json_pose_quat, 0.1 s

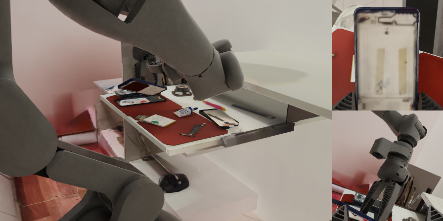R 411 -100 215, 31 94 -14, 88 -23 41, 93. L 465 73 88, -23 -55 -80, -30 82 -48, 74. Camera -140 -875 389, 55 77 -33, 82 -58 0
{"right": {"position": [0.411, -0.100, 0.215], "rotation": [0.265, -0.505, -0.561, -0.601], "gripper": 0.093}, "left": {"position": [0.465, 0.073, 0.088], "rotation": [0.154, 0.114, -0.942, 0.274], "gripper": 0.074}}

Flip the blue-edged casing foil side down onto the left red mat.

{"right": {"position": [0.398, -0.135, 0.211], "rotation": [0.223, -0.578, -0.526, -0.582], "gripper": 0.095}, "left": {"position": [0.472, 0.072, 0.086], "rotation": [0.128, 0.082, -0.959, 0.241], "gripper": 0.067}}
